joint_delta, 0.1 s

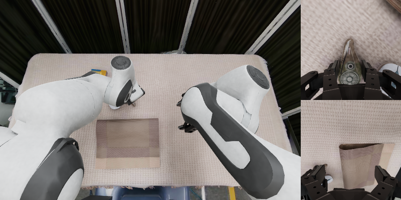R joints 15 -10 -10 -143 27 130 29, 440 -145 212, -3 37 -93, -100 -5 1, 85. L joints -15 33 -1 -115 1 147 76, 581 86 18, 0 1 -100, -68 74 1, 37. Camera 243 -24 842, 38 0 -93, 5 -100 2

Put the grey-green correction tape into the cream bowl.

L500492500498500494500463
